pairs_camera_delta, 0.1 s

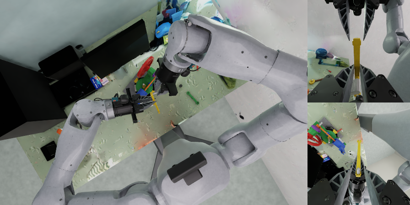R 14 -42 686, -32 51 80, 27 86 -44, 27. L -1 -5 748, 96 -21 18, 27 86 -44, 11. Camera 1154, 0 -4 -100

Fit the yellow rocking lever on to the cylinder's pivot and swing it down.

R: position x=-3 y=+6 z=+10 rotation rx=-0.3 ry=+0.2 rz=-0.2 grip=+1 | L: position x=+0 y=+0 z=+0 rotation rx=+0.0 ry=+0.1 rz=+0.0 grip=-11
